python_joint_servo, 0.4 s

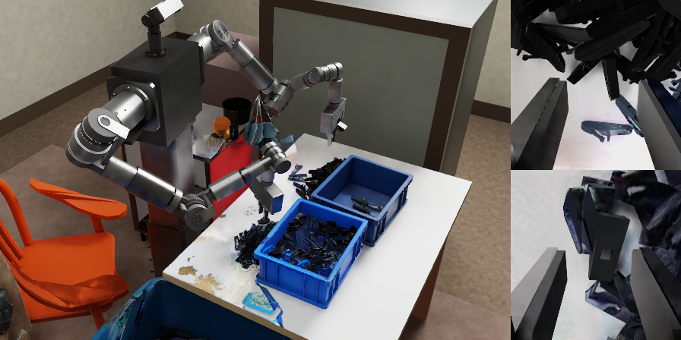R joints 141 -108 -128 -59 29 109 -4, 355 28 54, -11 10 -99, 77 -62 -15, 26. L joints -127 -74 122 -102 -37 122 -34, 507 395 183, 1 0 -100, -12 -99 0, 28. Camera 874 -1473 1332, -28 78 -56, 94 34 0
right.servo_j([2.464, -1.878, -2.234, -1.036, 0.513, 1.909, -0.072])
right.gripper.move(0.026)
left.servo_j([-2.218, -1.288, 2.135, -1.779, -0.646, 2.138, -0.601])
left.gripper.move(0.028)

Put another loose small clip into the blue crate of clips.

right.servo_j([2.429, -1.842, -2.236, -1.031, 0.537, 1.866, -0.038])
left.gripper.move(0.029)
